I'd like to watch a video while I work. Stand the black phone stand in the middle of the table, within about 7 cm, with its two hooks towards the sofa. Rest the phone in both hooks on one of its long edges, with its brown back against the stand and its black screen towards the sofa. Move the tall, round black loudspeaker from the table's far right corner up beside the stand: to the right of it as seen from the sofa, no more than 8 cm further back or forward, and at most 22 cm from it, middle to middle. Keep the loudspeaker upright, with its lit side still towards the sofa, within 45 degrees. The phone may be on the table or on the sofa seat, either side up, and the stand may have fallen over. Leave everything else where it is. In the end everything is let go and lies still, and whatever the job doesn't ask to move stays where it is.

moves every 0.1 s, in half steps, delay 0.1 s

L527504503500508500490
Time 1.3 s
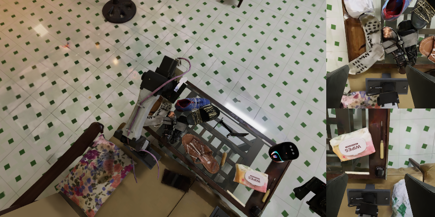C569 R640695227532587537576499436087 L505693343531588536575501434087

L554508506500514500490
L604514511500528497476
L638512518503534494481
L658510511504538493479
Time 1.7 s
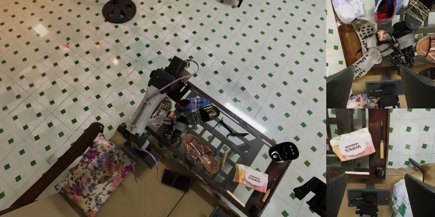C569 R640695227532587537576499436087 L516697344533589530567500426065

L661510501505538491489
L659514486504538490484
L656520475502538489490
L653526461502538489491
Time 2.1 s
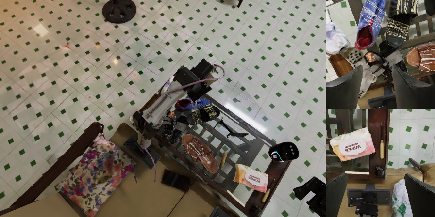C569 R640695227532587537576499436087 L542703344540589522549500413042

L652532449502538489500
L646536435501538490500
L641540428499536489500
L631546419499536489500
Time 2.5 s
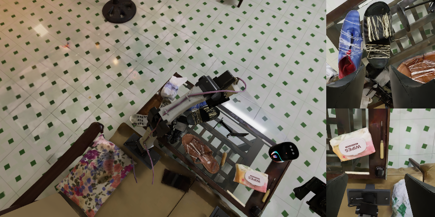C569 R640695227532587537576499436087 L566712335545588513530499405036

L626548412498536490500
L617552404498536493500
L616558400497536492500
L609560402498534490500
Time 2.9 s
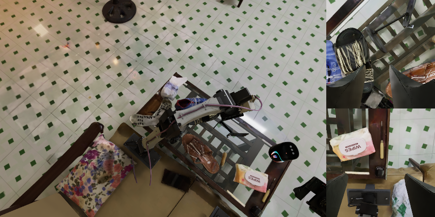C569 R640695227532587537576499436087 L587726318548588502509497400036

L602558406498532490500
L575556433498522490500
L549554458500516492500
L520540481498508496500
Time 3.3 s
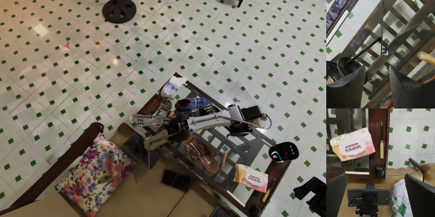C569 R640695227532587537576499436087 L600737306551586496496497400036

L505536488
L507520490
L507510490
L507504490
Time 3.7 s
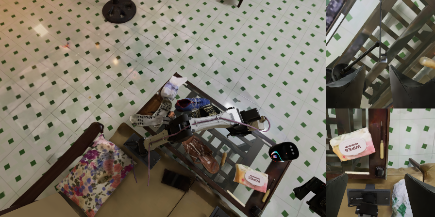C569 R640695227532587537576499436087 L600741306550586495496497400036

L507502490
L507502490
L505502491
L502502491
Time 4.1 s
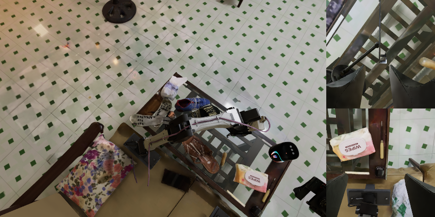C569 R640695227532587537576499436087 L601741306551586495495497400036

L503502494
hold
hold
hold
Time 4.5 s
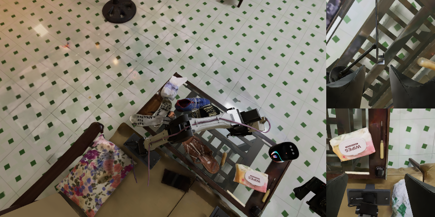C569 R640695227532587537576499436087 L601741305551586494494496400036

hold
L507510501501500499500
L511518499
L515534498500500497500
L518544498
L518546498500500500500
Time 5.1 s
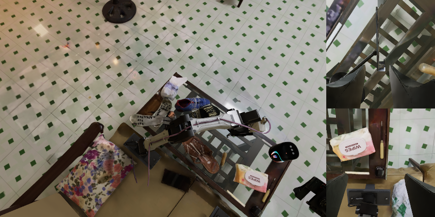C569 R640695227532587537576499436087 L604744305554584494493497400036

L517542496
L514536497
L515532498
L514528499
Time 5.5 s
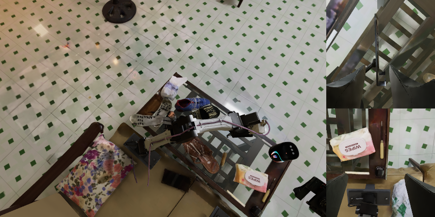C569 R640695227532587537576499436087 L607751304554584494492497400036

L517522499
L517508502
L517496502
L517486505501498493500
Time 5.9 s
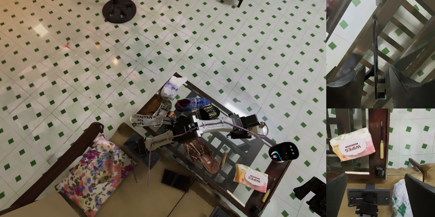C569 R640695227532587537576499436087 L607757304551586493492496400036

L517480505501498493500
L514480505501498493500
L513480504501498493500
L513480504500496494500
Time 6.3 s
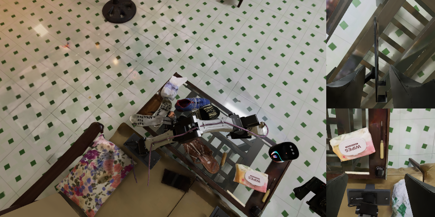C569 R640695227532587537576499436087 L608757304552585493492497400036

L510482504
L509484502
L501494501
hold
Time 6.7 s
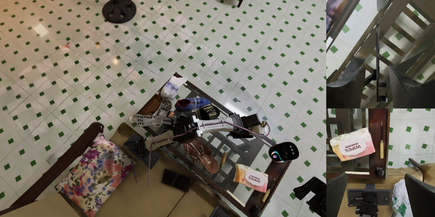C569 R640695227532587537576499436087 L610755304554584493493497400036

hold
hold
L499500501501500501464
L499500501501500501464
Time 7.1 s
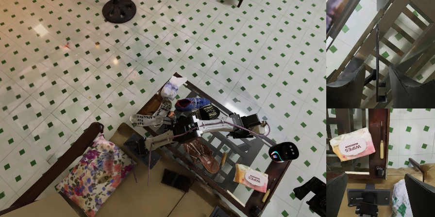C569 R640695227532587537576499436087 L610755304554584493493496400026

L499500501503500500484
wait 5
L496486499
L494472497
R482500516504500501500 L487440494497500497498
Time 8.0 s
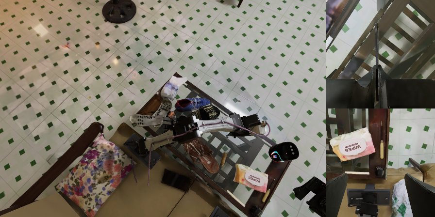C569 R640695227532587537576499436087 L610755304554584493493496400002

R466502531510500504500 L481408491494500492498
R435500560522502506500 L470386491483498474498
R411494576531506507500 L463364493474496457498
R395490583534508510500 L450362490464494448498
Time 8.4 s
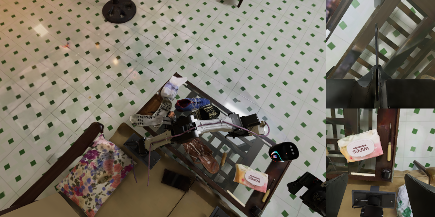C569 R634697234529586542579504438087 L606750302556582491493494400002

R392492583536512514500 L440378497458494451498
R396496584535514515500 L432404497454496455498
R400500582533516517500 L429420489453498460499
R402500581533518517500 L426426486451500458498
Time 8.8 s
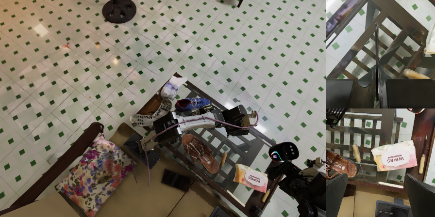C569 R615697250523578558580518443087 L599734303577561483494480402002

R403498579533520517500 L424422485453500457498
R404496578533520517500 L422424488451502458498
R410496578532520516500 L419430488451502458498
R420500576529520516500 L422440488453504462498
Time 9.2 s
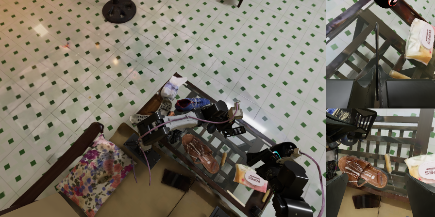C569 R594698268518566573578536448087 L588724304592530476488462408002

R429504578528520514500 L424450485455506469498
R450520582519518512500 L440462486464506480498
R467536584512516508500 L453470487471506487498
R489540574504514504500 L468474490483506492498
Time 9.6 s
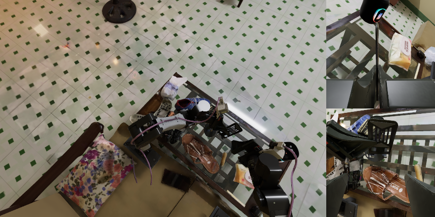C569 R584698281517557580574547451087 L581720303595513473482450415002

R499538564501510501500 L477476495488504495498
R505526545501508501500 L483476498494504495498
R504518531 L483476501497504494499
R504506517 L483478501
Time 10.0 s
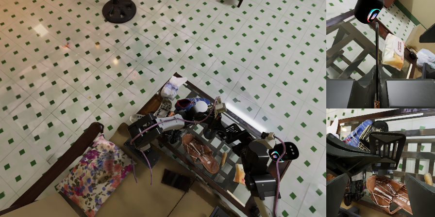C569 R583704290519557580571548449087 L580719302595510471481445419002

R505502510 L485478502
R505502507 L487482499
R505502507 L493488499
R505502507 L496496499
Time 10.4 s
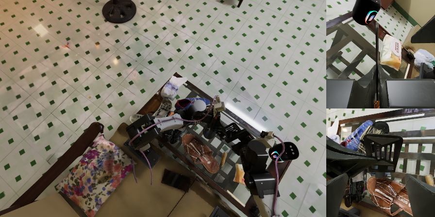C569 R582705291519556580571549449087 L578717302595508470479445419002

R503502506
R503500503
hold
hold
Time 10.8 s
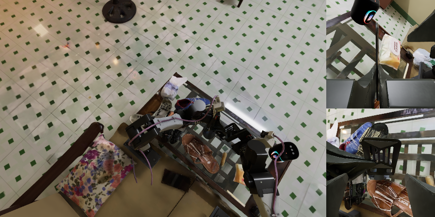C569 R583705292521556580570549448087 L578717302595508469479445420002

hold
R502508510
R505520518500500503500
R513540531
R514556538497502506500
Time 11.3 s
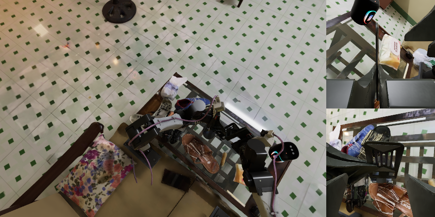C569 R583705294521554581570550449087 L578716302595508469479445420002

R519556539496502504500
R516550536496500504500
R511536532
R510530528
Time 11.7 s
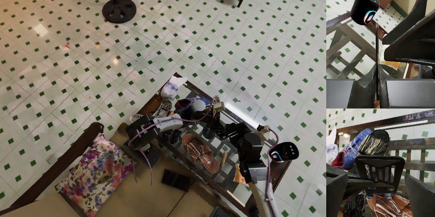C569 R585713302522555581568550447087 L578716302595508469479445420002

R508522518
R506512514
R506502508
R506498505
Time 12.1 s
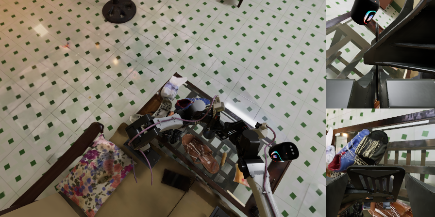C569 R586717305522556580568550446087 L578716302595508469479445420002

R504496504
R504494504
R503494503
R502494504
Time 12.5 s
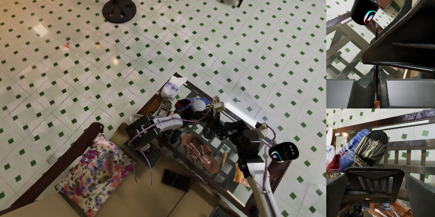C569 R586718305521556580568550446087 L578716302595508469479445420002

R500494503
R500494503
R500492503
R500492503
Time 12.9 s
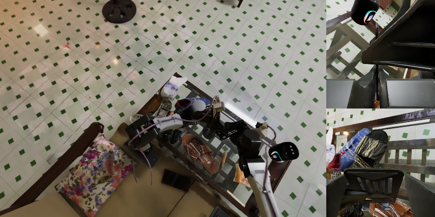C569 R586718305520557580568551447087 L578716302595508469479445420002

R500492503
R501496501
hold
hold
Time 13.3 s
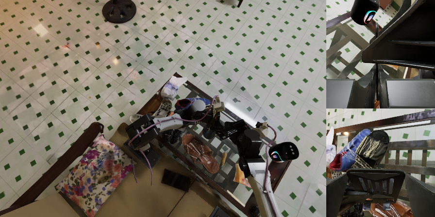C569 R586717305520556580568551447087 L578716302595508469479445420002

R500498500500500500468
R500498500500500500468
R500498500500500500482
R497498500500500500486
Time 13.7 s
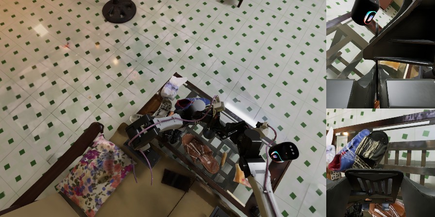C569 R587717305520556580568551447070 L578716302595508470479445419002

R497498500500500500486
R499498501500500500486
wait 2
L501502499500500500532
L501502499500500500532
L485500502500500500523
L469500507
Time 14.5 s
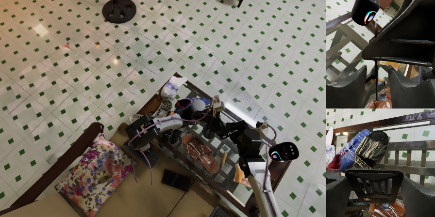C569 R587717305520556580568550447070 L578716303595508470479445419033

L437496518503498500500
L415496522
L403482511521488500513
L401470496538480500513
